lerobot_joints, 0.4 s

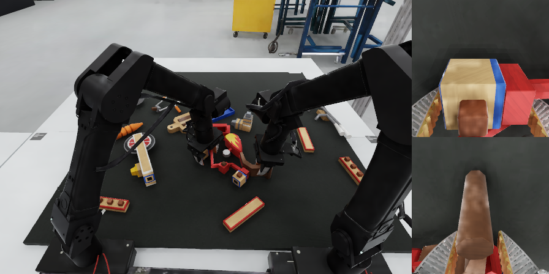R joints 26 96 55 -42 -7 113, 260 -141 55, 5 16 -99, -100 -4 -5, 30. L joints -39 122 85 -43 1 -88, 334 19 26, 10 -10 -99, 75 -65 14, 62. Camera -195 -3 566, 75 4 -66, 4 -100 -1
{"right_j1.pos": 26.4, "right_j2.pos": 95.9, "right_j3.pos": 55.0, "right_j4.pos": -42.5, "right_j5.pos": -7.0, "right_j6.pos": 112.7, "right_grip.pos": 33, "left_j1.pos": -38.7, "left_j2.pos": 122.4, "left_j3.pos": 84.9, "left_j4.pos": -43.4, "left_j5.pos": 0.7, "left_j6.pos": -87.6, "left_grip.pos": 69}

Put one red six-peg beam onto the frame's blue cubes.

{"right_j1.pos": 26.5, "right_j2.pos": 91.2, "right_j3.pos": 59.4, "right_j4.pos": -51.4, "right_j5.pos": -6.6, "right_j6.pos": 108.9, "right_grip.pos": 33, "left_j1.pos": -37.6, "left_j2.pos": 118.0, "left_j3.pos": 87.3, "left_j4.pos": -50.4, "left_j5.pos": 0.8, "left_j6.pos": -86.8, "left_grip.pos": 68}
